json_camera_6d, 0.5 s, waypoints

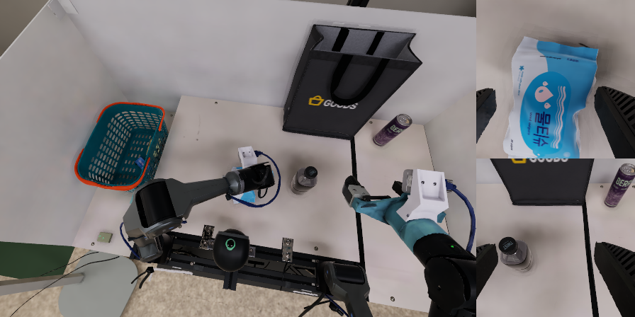R 319 61 504, 8 -42 90, 99 11 -3, 94. L 17 75 787, -17 12 98, 97 -13 18, 94. Camera 947, 0 -42 -91
{"right": {"position": [0.319, 0.061, 0.504], "rotation": [0.089, -0.900, -0.427, 0.993, 0.113, -0.032], "gripper": 0.094}, "left": {"position": [0.017, 0.075, 0.787], "rotation": [-0.151, -0.984, 0.097, 0.974, -0.132, 0.184], "gripper": 0.094}}

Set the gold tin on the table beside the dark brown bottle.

{"right": {"position": [0.319, 0.061, 0.504], "rotation": [0.089, -0.900, -0.427, 0.993, 0.113, -0.032], "gripper": 0.094}, "left": {"position": [-0.024, 0.042, 0.745], "rotation": [-0.125, -0.987, 0.102, 0.989, -0.116, 0.090], "gripper": 0.094}}
